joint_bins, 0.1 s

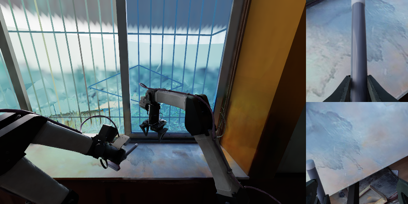R joints 38 126 123 -86 0 75, 333 -15 159, 1 2 -100, -59 -81 -2, 89. L joints -23 71 24 -1 6 6, 277 142 75, 58 -37 -73, -53 -85 0, 17. Camera -254 5 552, 95 -3 -31, -2 -100 2

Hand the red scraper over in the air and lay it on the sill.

125 122 125 126 128 125 255 143 130 127 127 138 140 0
